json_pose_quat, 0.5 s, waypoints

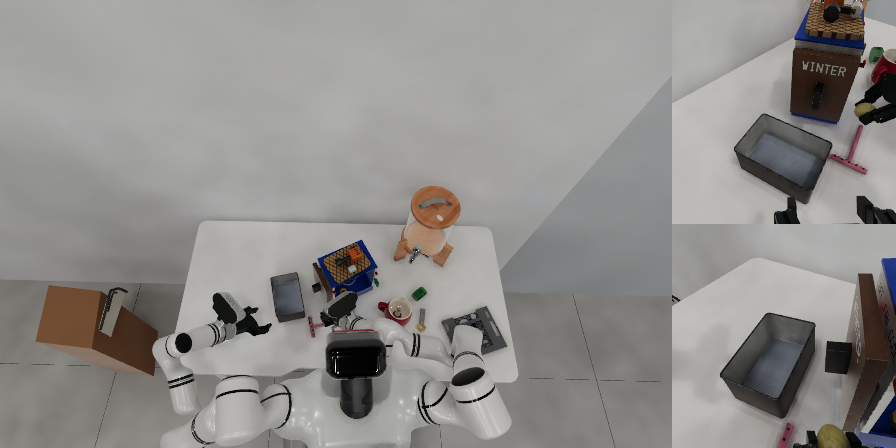R 319 59 98, 47 42 -78, 56 -82 -11, 30. L 285 268 160, 42 -49 -77, -76 -66 0, 62. Camera -93 44 1396, 50 -1 -87, -3 -100 0
{"right": {"position": [0.319, 0.059, 0.098], "rotation": [0.148, -0.906, -0.258, -0.301], "gripper": 0.030}, "left": {"position": [0.285, 0.268, 0.160], "rotation": [0.143, 0.855, -0.390, 0.310], "gripper": 0.062}}

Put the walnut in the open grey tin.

{"right": {"position": [0.345, 0.167, 0.106], "rotation": [0.214, -0.860, -0.369, -0.279], "gripper": 0.000}}
